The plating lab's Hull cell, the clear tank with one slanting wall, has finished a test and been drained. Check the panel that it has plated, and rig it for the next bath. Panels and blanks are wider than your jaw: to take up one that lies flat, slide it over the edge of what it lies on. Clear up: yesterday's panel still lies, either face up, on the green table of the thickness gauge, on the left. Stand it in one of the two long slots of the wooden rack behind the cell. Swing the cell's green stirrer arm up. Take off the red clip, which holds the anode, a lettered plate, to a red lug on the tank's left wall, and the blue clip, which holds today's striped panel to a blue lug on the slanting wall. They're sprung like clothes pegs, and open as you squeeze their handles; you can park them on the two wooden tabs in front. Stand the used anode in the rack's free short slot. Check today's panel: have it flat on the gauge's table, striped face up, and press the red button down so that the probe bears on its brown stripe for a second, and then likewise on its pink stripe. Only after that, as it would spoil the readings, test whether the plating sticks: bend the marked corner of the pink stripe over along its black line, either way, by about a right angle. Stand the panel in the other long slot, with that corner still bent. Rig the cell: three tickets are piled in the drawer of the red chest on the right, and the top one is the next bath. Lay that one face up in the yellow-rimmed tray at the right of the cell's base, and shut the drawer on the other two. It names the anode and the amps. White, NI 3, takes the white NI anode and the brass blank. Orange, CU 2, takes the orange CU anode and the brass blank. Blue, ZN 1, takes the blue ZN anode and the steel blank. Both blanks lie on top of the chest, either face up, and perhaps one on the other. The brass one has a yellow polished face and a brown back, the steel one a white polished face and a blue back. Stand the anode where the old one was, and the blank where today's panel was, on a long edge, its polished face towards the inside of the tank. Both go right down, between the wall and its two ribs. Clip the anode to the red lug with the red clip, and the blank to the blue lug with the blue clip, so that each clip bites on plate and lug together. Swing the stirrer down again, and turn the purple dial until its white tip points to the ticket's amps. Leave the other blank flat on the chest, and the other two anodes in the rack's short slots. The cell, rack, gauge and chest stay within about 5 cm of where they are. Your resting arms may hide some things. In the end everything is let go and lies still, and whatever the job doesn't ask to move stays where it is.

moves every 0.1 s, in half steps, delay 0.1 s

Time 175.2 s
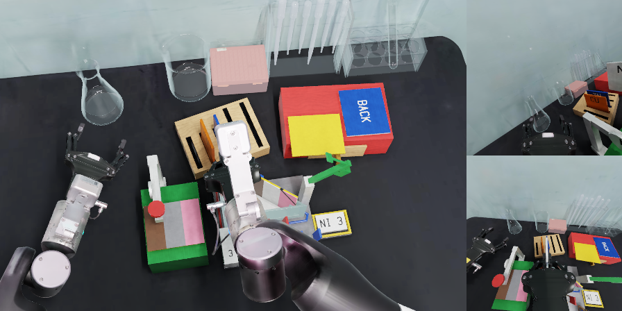C565 R495725356482552584598499521005e574718269 L440738373522508597590536477069e410713234

R496542448492508499496e467536437
R491542457492504501496
R494532471
R497516486
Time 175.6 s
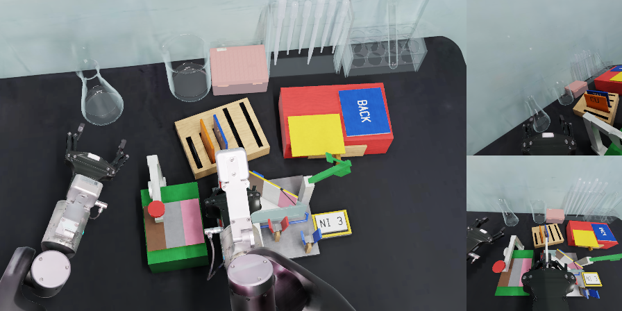C565 R496732348487556582599500516005e570723260 L440738373522508597590536477069e410713234

R497510490e488512471
R498502496e486510475
R496502494
hold
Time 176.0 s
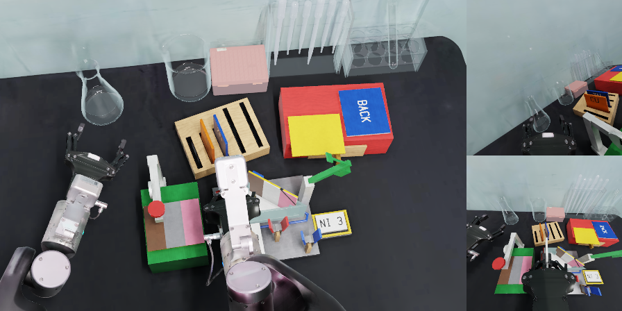C565 R496734346487556582599500515005e569725257 L440738373522508597590536477069e410713234

hold
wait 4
R498508500
R498514498
R498520498
